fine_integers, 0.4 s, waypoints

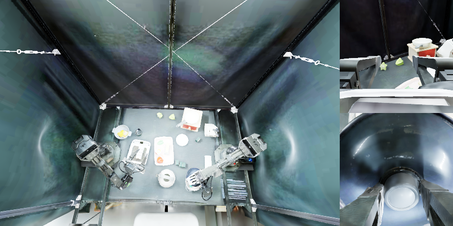R -150 -192 131, -2 0 -100, -38 93 1, 25. L -22 161 244, 88 -48 0, -48 -87 -9, 50. Camera -218 7 1238, 44 -1 -90, 2 -100 2
-15030,-19229,13125,5993,-30674,-53,2507,-2172,16141,24437,19545,-5957,19940,4972

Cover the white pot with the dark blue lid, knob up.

-17822,-18873,11357,6260,-30722,-184,1888,-2185,16132,24453,19544,-5961,19932,4996
